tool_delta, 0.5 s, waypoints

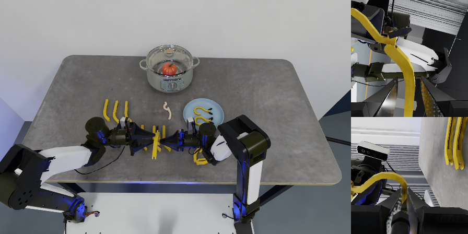R -40 742 397, -100 4 1, 4 100 0, 5. L -70 643 356, 100 -2 -2, -1 -97 26, 25. Camera 852, 1 82 57, 100 -2 0

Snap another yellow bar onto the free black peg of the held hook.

R509502488475514488495 L530472457526521573503
